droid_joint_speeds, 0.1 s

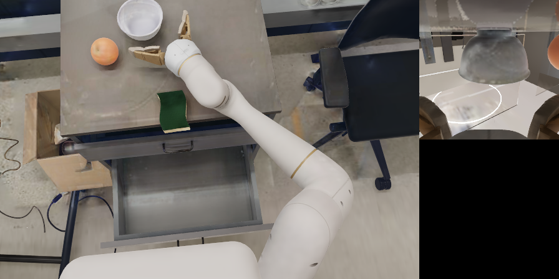R joints -22 39 64 78 -155 7 -60, 752 29 72, 83 56 -8, -56 83 0, 165. Camera 157 -63 929, 30 -3 -95, -9 -100 0

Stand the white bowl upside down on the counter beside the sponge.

[0.39, 0.00, -0.35, -0.12, 0.11, 0.08, -0.04, 0.10]
